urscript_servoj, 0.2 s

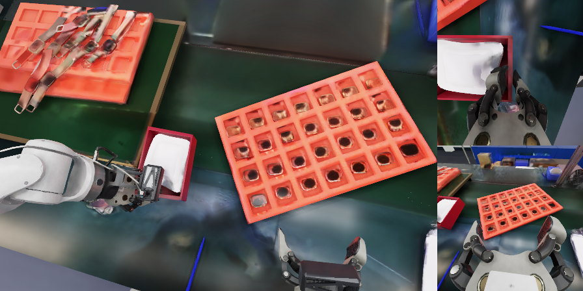R joints -126 -79 97 -135 -79 -4 17, 358 -245 198, 95 13 -27, 14 -99 0, 121. L joints 33 -39 -12 -102 41 -31 -40, 352 107 80, 6 -50 -86, -99 -10 -1, 9. Camera 338 -135 710, 25 18 -95, 24 -96 -12
servoj([-2.1992, -1.3780, 1.6853, -2.3641, -1.3725, -0.0747, 0.2884]) # right
rq_move(0) # right
servoj([0.5806, -0.6860, -0.2168, -1.7849, 0.7098, -0.5382, -0.7025]) # left
rq_move(236) # left

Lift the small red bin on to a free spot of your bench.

servoj([0.6703, -0.5660, -0.1808, -2.0088, 0.7703, -0.4231, -0.7000]) # left
rq_move(255) # left
